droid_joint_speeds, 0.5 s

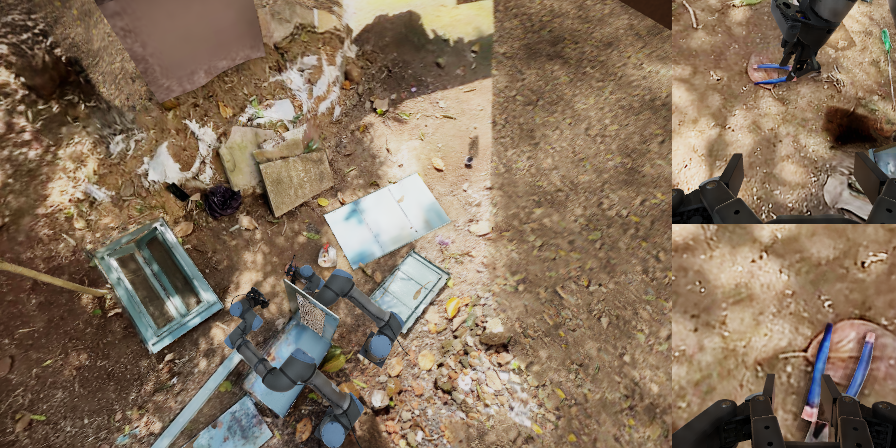R joints -93 -155 -88 -2 100 -19, 756 -382 102, 42 14 -90, 29 -96 -2, 39. L joints -99 -144 -57 -66 58 85, 772 -140 361, -3 -53 -85, -100 8 -1, 87. Camera 129 15 2518, 22 -35 -91, -85 -53 0

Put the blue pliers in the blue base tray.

[0.00, -0.06, -0.11, 0.37, -0.11, 0.24, 0.00, 0.00, 0.00, 0.00, 0.00, 0.00, 0.00, 0.00]
